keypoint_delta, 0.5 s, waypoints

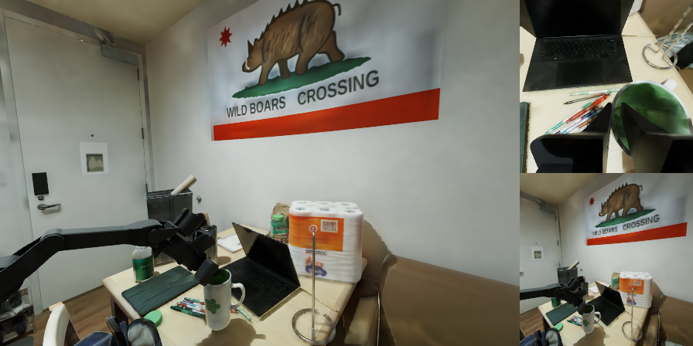R -152 379 629, 57 71 40, 59 -2 -81, 9. Camera 558, 0 10 100, 100 1 0

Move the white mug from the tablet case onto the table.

R556512420523501466506502477
